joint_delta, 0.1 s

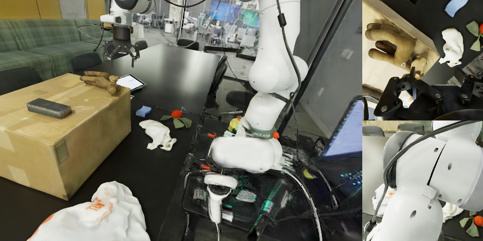R joints -35 25 32 -98 -6 115 -132, 630 -60 367, -7 14 -99, -79 -62 -3, 88. Camera 162 653 629, 18 -83 -53, -95 -29 14

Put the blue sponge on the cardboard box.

R482508485494514514501500
